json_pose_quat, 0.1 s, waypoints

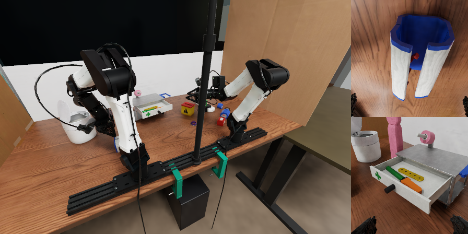R 292 -129 206, 59 79 -14, 80 -60 0, 61. L 230 314 133, -6 -34 -94, 100 -4 -5, 83. Camera -386 284 528, 77 -37 -51, -43 -90 0
{"right": {"position": [0.292, -0.129, 0.206], "rotation": [0.293, -0.675, -0.338, -0.586], "gripper": 0.061}, "left": {"position": [0.230, 0.314, 0.133], "rotation": [0.105, 0.705, 0.686, -0.142], "gripper": 0.083}}

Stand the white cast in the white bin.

{"right": {"position": [0.292, -0.128, 0.207], "rotation": [0.292, -0.674, -0.342, -0.587]}, "left": {"position": [0.244, 0.315, 0.093], "rotation": [0.151, 0.720, 0.656, -0.169], "gripper": 0.095}}
